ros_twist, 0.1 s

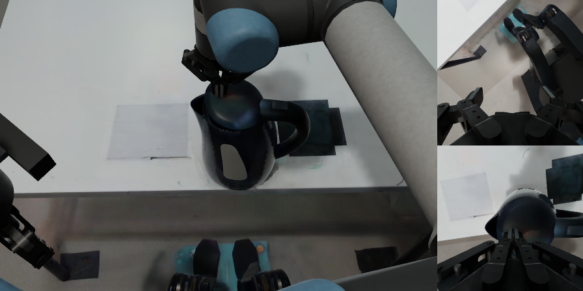R 627 -10 245, 0 0 -100, -15 -99 0, 1. L 334 251 326, 5 -2 -100, -65 -76 -1, 85. Camera 122 7 874, 52 -2 -85, -3 -100 0

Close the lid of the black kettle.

right_twist: {linear: {x: 0.001, y: 0.004, z: -0.013}, angular: {x: 0.00, y: 0.00, z: 0.00}}
right_gripper: {position: 0.000}
left_twist: {linear: {x: 0.000, y: 0.000, z: 0.000}, angular: {x: 0.00, y: 0.00, z: 0.00}}
left_gripper: {position: 0.085}
